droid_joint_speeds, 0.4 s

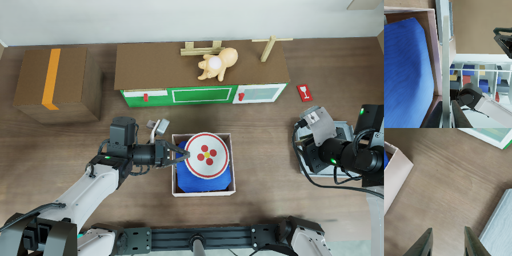R joints -17 59 62 -69 -21 -39, 228 -254 231, 45 23 -86, 45 -89 0, 23. L joints -12 81 29 3 72 -38, 226 41 153, 2 -97 -24, -7 -24 97, 5. Camera 68 28 791, 35 -1 -94, -3 -100 0

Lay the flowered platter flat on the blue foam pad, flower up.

[0.00, 0.00, 0.00, 0.00, 0.00, 0.00, 0.75, -0.03, 0.11, -0.05, 0.15, 0.00, 0.00, 1.00]
